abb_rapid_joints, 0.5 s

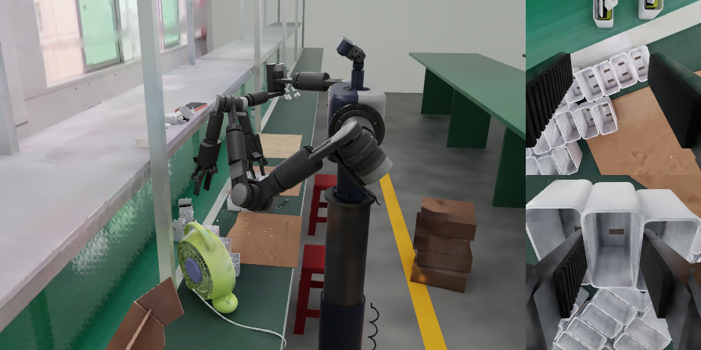R joints -4 65 1 -86 100 95 -60, 375 -239 136, -24 2 -97, 83 52 -20, 34. L joints -139 -103 135 -100 -25 127 -40, 530 128 224, 24 -9 -97, -37 -93 -1, 52. Camera 84 1706 874, 13 -93 -34, -99 -14 0
T_ROB_R: MoveAbsJ [-3.6,64.7,1.1,-85.9,99.9,95.4,-60.0], vmax, fine, tool0;
T_ROB_R: g_MoveTo 33.7;
T_ROB_L: MoveAbsJ [-138.6,-103.2,135.3,-100.1,-24.5,127.1,-40.0], vmax, fine, tool0;
T_ROB_L: g_MoveTo 52.1;

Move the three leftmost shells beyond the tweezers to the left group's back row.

T_ROB_R: MoveAbsJ [-2.0,82.9,-2.1,-74.9,87.6,87.2,-84.6], vmax, fine, tool0;
T_ROB_R: g_MoveTo 25.9;
T_ROB_L: g_MoveTo 54.5;
